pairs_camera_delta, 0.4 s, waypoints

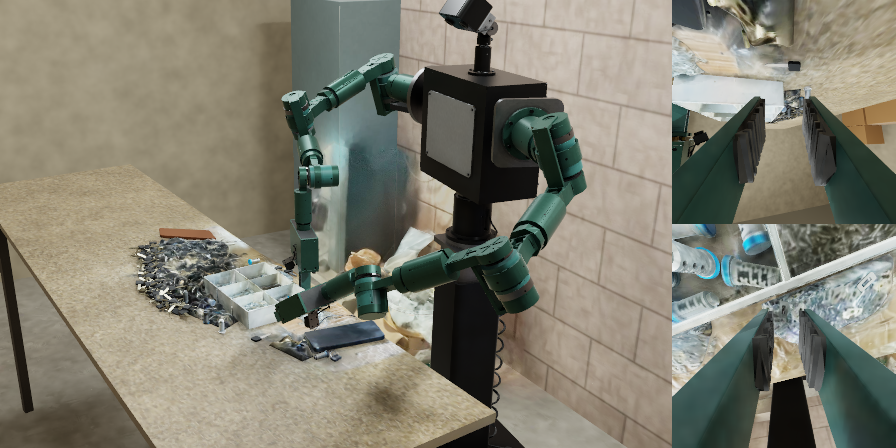R -79 165 1967, 1 94 34, -23 -33 92, 17. L -112 197 1700, -59 35 73, -71 23 -67, 25. Camera 862, 0 -94 -34

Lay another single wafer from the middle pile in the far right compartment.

R: position x=+0 y=+7 z=+2 rotation rx=+0.0 ry=+0.1 rz=+0.1 | L: position x=+0 y=+0 z=+0 grip=+1
